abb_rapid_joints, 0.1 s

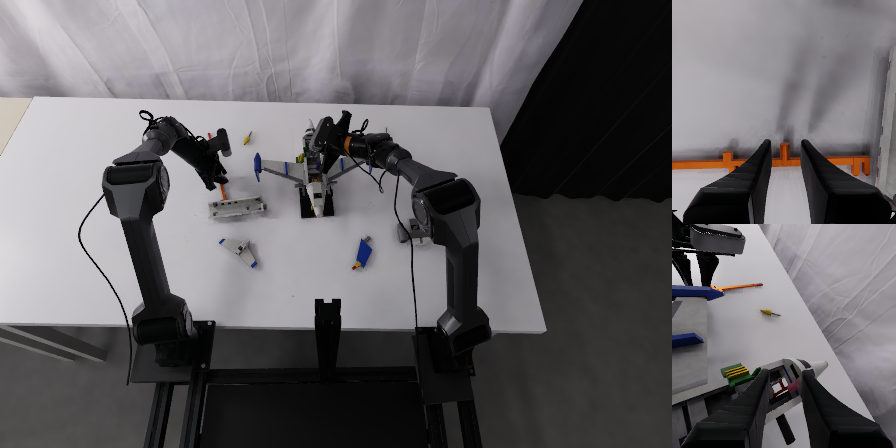R joints 16 123 -86 -89 -25 47, 495 18 158, 55 69 -47, 83 -36 43, 27. L joints 7 131 -94 -28 58 96, 461 286 29, 12 -35 -93, -95 -32 0, 24. Camera -191 -29 918, 49 -1 -87, 2 -100 2
T_ROB_R: MoveAbsJ [15.9,122.8,-86.0,-89.1,-25.3,46.6], vmax, fine, tool0;
T_ROB_R: g_MoveTo 27.0;
T_ROB_L: MoveAbsJ [6.8,130.9,-94.5,-28.2,58.0,95.7], vmax, fine, tool0;
T_ROB_L: g_MoveTo 24.4;

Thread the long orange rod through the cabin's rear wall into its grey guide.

T_ROB_R: g_MoveTo 27.5;
T_ROB_L: MoveAbsJ [6.3,131.7,-93.5,-29.1,55.7,95.5], vmax, fine, tool0;
T_ROB_L: g_MoveTo 25.5;
